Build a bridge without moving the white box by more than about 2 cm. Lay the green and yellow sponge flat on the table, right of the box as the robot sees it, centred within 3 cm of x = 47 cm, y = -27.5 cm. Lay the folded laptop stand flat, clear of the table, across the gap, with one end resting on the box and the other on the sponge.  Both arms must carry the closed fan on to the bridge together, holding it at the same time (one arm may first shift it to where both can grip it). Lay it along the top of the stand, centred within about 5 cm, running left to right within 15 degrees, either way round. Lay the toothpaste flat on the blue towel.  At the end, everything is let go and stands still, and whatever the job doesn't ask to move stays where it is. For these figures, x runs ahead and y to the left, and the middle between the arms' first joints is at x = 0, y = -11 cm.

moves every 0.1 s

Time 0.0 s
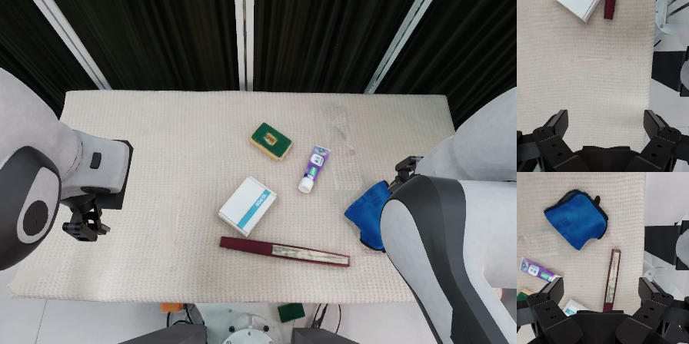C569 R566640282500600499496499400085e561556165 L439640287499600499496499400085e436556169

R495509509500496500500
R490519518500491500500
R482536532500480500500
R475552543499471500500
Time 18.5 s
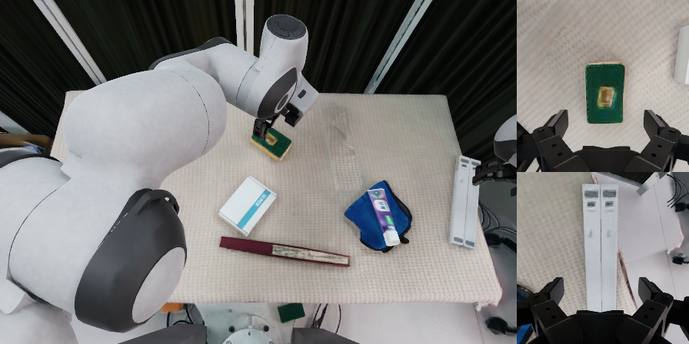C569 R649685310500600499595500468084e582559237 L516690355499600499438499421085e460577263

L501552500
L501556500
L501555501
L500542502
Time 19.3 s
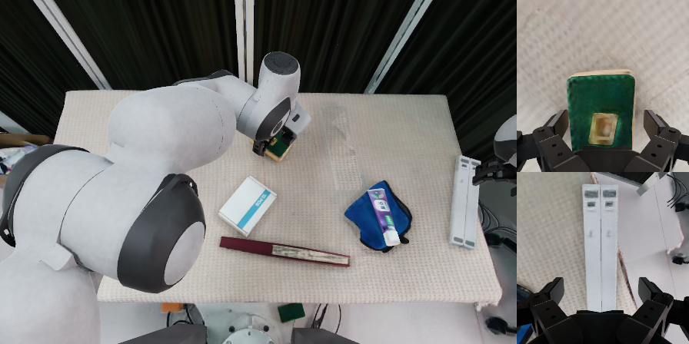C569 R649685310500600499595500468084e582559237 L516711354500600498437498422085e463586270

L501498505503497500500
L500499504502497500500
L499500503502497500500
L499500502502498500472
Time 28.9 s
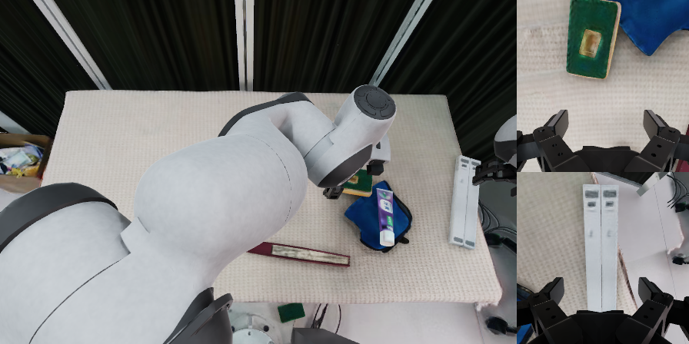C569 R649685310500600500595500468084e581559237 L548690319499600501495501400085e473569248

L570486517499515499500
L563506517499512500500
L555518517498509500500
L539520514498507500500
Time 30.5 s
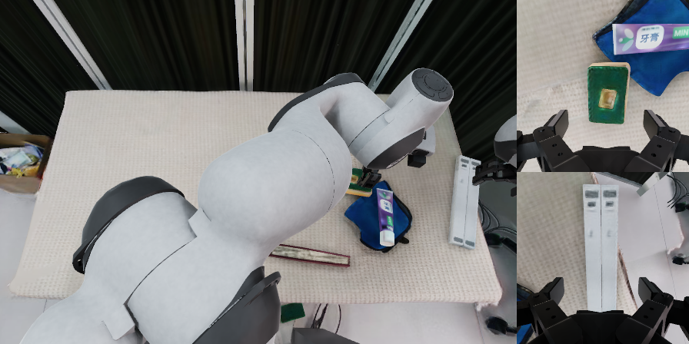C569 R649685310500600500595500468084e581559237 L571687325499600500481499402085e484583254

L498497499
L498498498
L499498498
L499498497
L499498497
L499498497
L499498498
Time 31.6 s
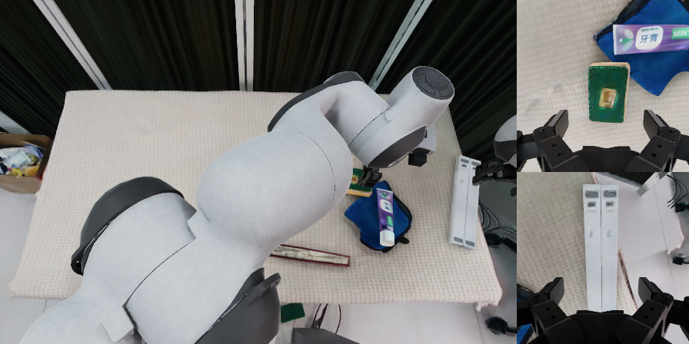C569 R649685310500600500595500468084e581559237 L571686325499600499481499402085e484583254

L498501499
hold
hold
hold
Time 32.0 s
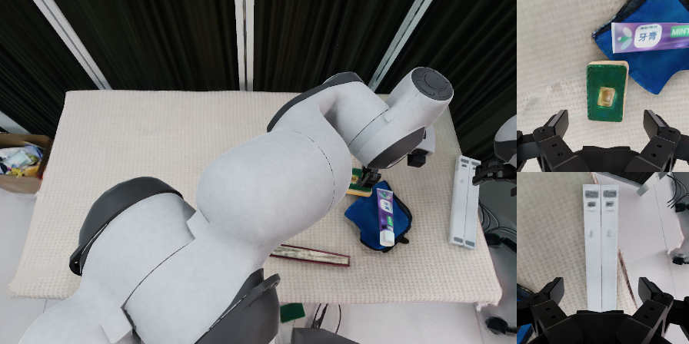C569 R649685310500600500595500468084e581559237 L570686324499600499481499402085e484582254

hold
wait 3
L501511500501501499500
L501521500
L500537499500502499500
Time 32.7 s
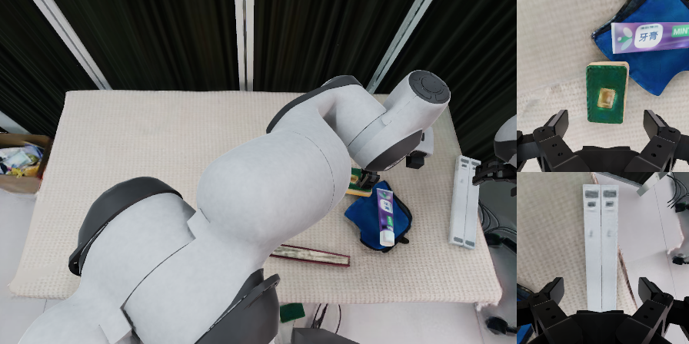C569 R649685310500600500595500468084e581559237 L570689324500600500480500402085e484583254

L500550499500503500500
L502555501
L504555503
L505544504
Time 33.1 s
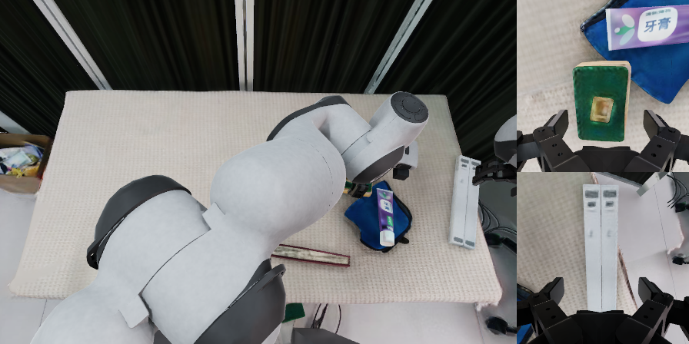C569 R649685310500600500595500468084e581559237 L569703322500600499479499402085e485587256

L505533505
L506518506
L507508507
L507503507
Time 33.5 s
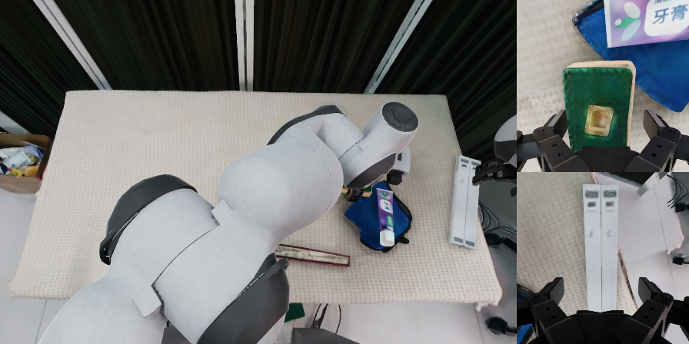C569 R649685310500600500595500468084e581559237 L569709322500600498479498402085e487590257

L507502507
L507502507
L506502507
L506503507502501501473
L504504505501500501473
L502505504501500501476
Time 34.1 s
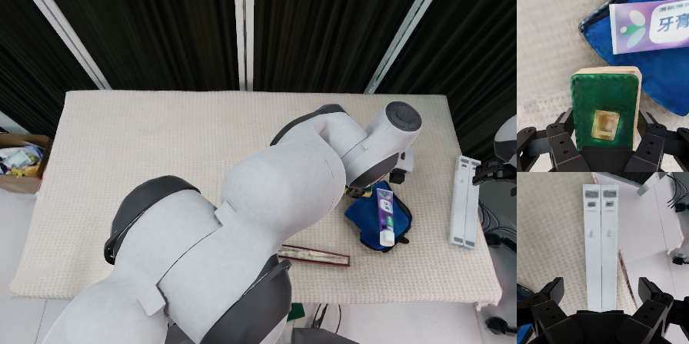C569 R649685310500600500595500468084e581559237 L571708323501600500478500402062e487591257

L500504502500500501490
L498502501
L498501500
L498501499
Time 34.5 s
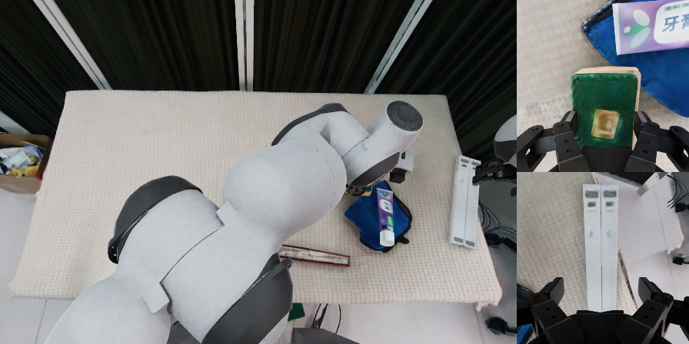C569 R649685310500600500595500468084e581559237 L571709324500600500477500403057e488592258

L498501499
L498501499
L498501499
L498501499
L498498499
L499495499
L499487499
L499480499
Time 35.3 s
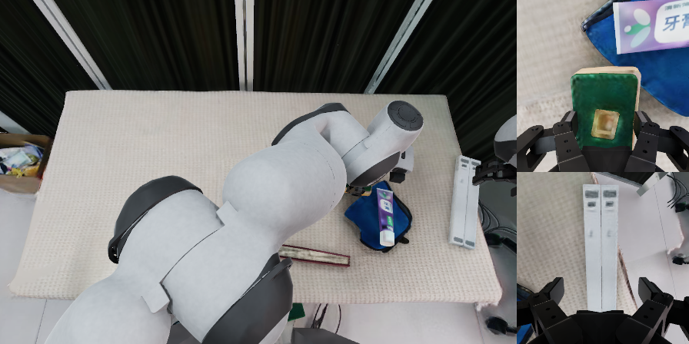C569 R649685310500600500595500468084e581559237 L571709324500600500478500402057e488592258

L499469499
L499460498
L500455498
L500454497
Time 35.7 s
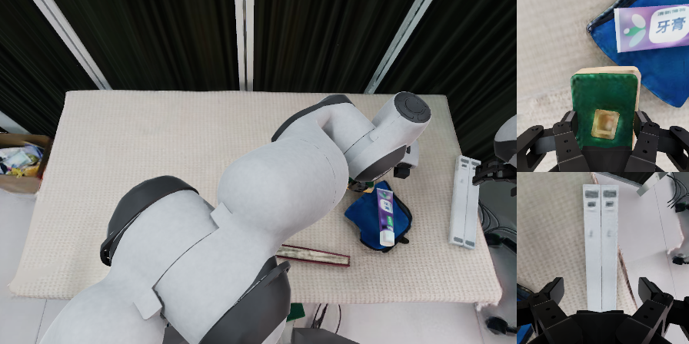C569 R649685310500600500595500468084e581559237 L570702325499600500478500402057e487589257

L500465496
L500476495
L500486494
L500492493
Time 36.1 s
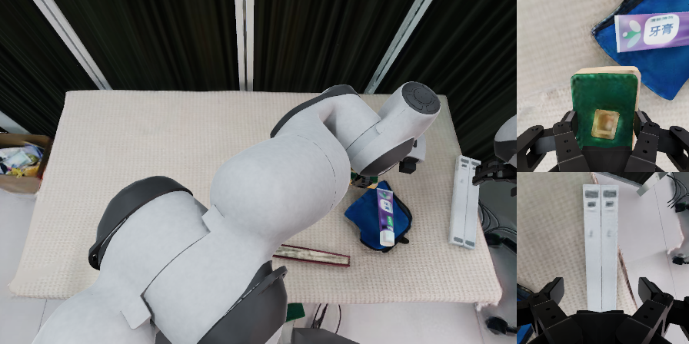C569 R649685310500600500595500468084e581559237 L571696325499600501478500402057e486586255

L500493494
L499494494
L498495495
L498496496
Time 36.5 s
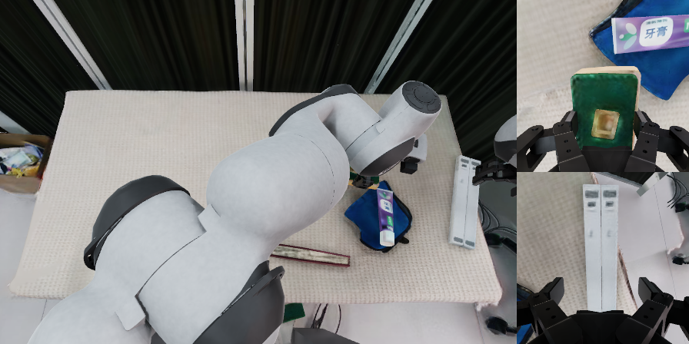C569 R649685310500600500595500468084e581559237 L571694324499600500478500403057e485585255

L499498497
hold
hold
L502502501
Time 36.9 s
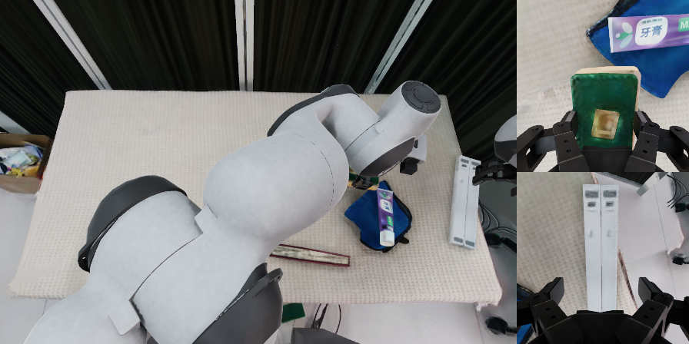C569 R649685310500600500595500468084e581559237 L570694323500600499478499402057e484584255

L502502501
L502501502
L502501502
L502501502
L502501502
L501501502
L501501502
L501502502
L501502502
L501502502
L501501502
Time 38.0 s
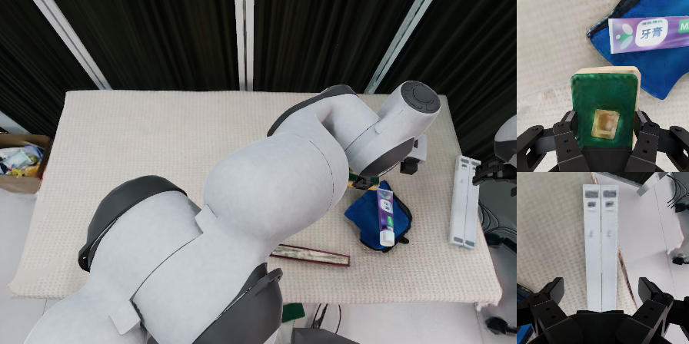C569 R649685310500600500595500468084e581559237 L570694323500600499478499402057e484584255

L501501502
hold
hold
hold
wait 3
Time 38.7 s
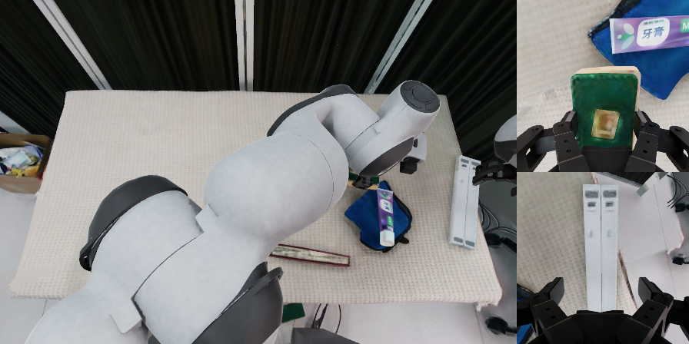C569 R649685310500600500595500468084e581559237 L570694324500600500478500402057e484585255

hold
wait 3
L494492497500498501500
L489484496501497502500
L476473493501493504500
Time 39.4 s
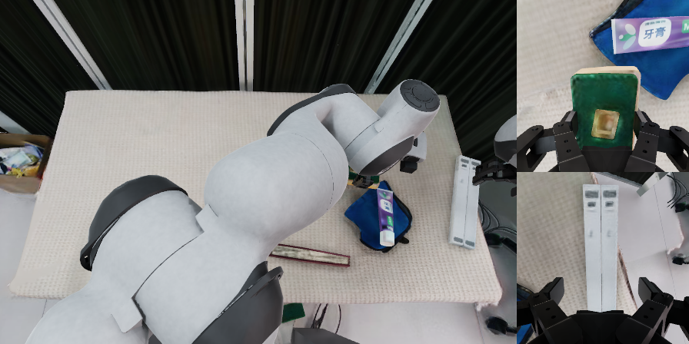C569 R649685310500600500595500468084e581559237 L570693325500600500479500402057e484584255

L464463490501489506500
L449464484501485508500
L437469479501483510500
L433492476501486509500
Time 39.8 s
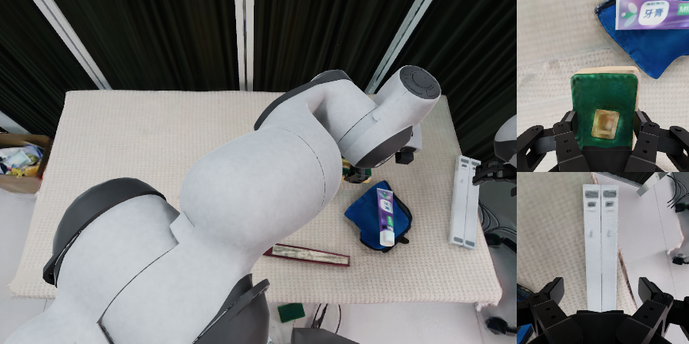C569 R649685310500600500595500468084e581559237 L560685324494600500490499400057e480577251

L434514475501489507500
L450536478501493505500
L466551482501495503500
L480552487502497501500
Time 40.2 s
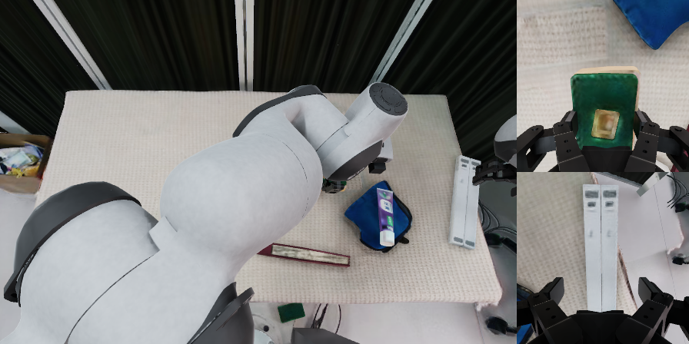C569 R649685310500600500595500468084e581559237 L547694320490599498497498400057e477574249

L489548491502498501500
L494537495502498501500
L495528498502498501500
L496518500503498501500
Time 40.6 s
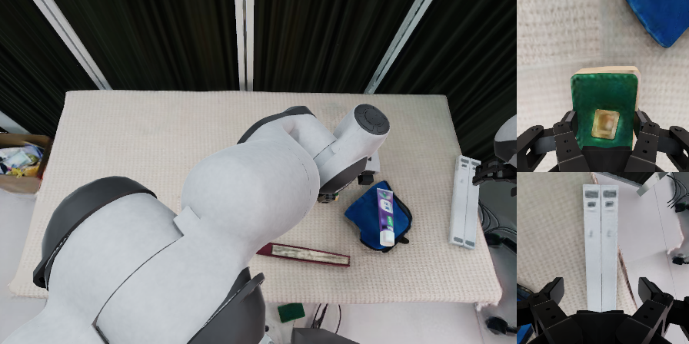C569 R649685310500600500595500468084e581559237 L546706318490599497497497400057e480578252

L496510501503499501500
L496506501503499502500
L496504500503499502500
L496503501503499502500
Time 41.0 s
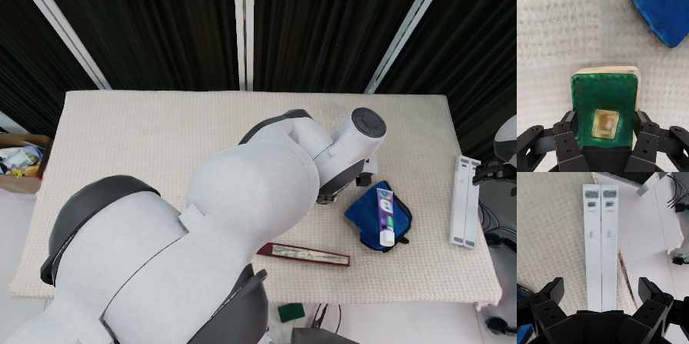C569 R649685310500600500595500468084e581559237 L546708318491600497498497400057e480579253

L497503501503499502500
L497502501503499502500
L497502501504499501500
L497501501504499501528
L497501501503499502528
L496501499503499502525
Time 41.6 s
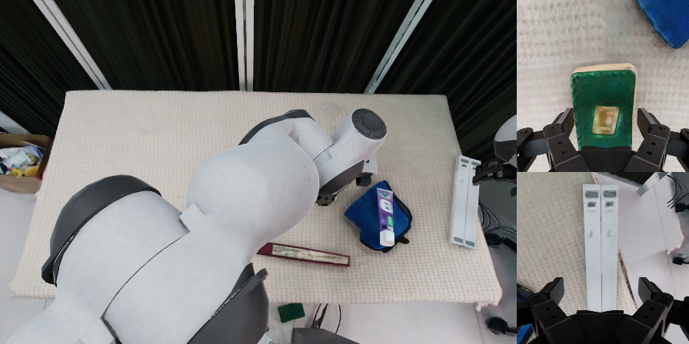C569 R649685310500600500595500468084e581559237 L546709319490599499499498400077e480579253

L496501498502500501513
L497501497
L497500497
L498499498
